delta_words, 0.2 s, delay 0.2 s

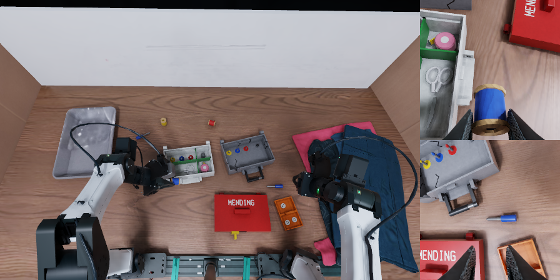R 295 701 208, -23 85 47, 95 29 -6, 22. L -124 753 218, 71 70 6, 19 -12 -97, 25. Camera 876, 1 89 45, 100 -1 0

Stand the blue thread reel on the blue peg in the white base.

R right 0 tipaway 0 close 1 L left 3 down 1 away 49 tipnear 4 cw 5 tipleft 20 close 6
